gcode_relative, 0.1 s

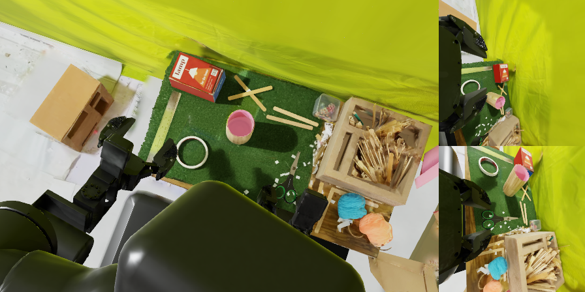R 237 -91 67, 57 12 -81, -2 -99 -16, 58. L 265 233 195, 80 -11 -59, -15 -99 -1, 82. Camera 138 35 1212, 13 5 -99, 34 -94 0

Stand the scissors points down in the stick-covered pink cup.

T1 G91 G1 X2.4 Y3.6 Z14.1 A4.4 B0.5 C-4.7 S44.7
